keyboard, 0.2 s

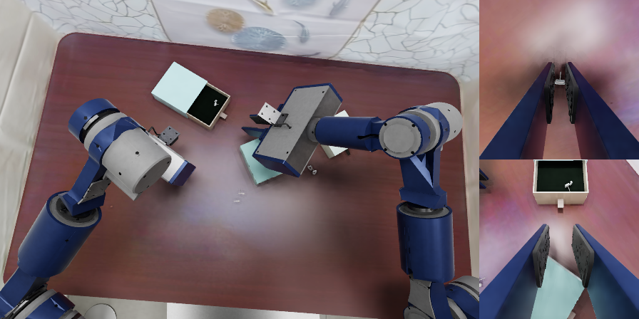R 52 537 174, -49 82 30, 52 0 85, 23. L -131 582 109, 4 100 5, 81 0 -59, 10. Camera 607, 4 98 18, 100 -4 0

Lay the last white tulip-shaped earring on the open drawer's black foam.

R> x1 L> d5 r30 w7 x10
